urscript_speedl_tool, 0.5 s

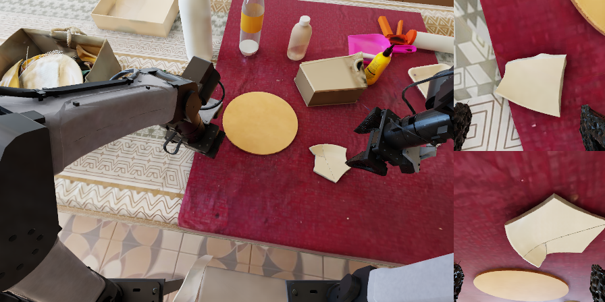R 306 481 259, -34 91 22, -42 6 -90, 93. L -62 519 284, 9 98 18, 92 -1 -40, 80. Camera 551, 1 89 46, 100 -1 0

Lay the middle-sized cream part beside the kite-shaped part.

speedl(in_tool([0.000, -0.001, 0.000, 0.00, 0.00, 0.00]), a=5) # right
rq_move(0) # right
speedl(in_tool([0.001, 0.001, -0.002, 0.00, 0.00, 0.00]), a=5) # left
rq_move(38) # left
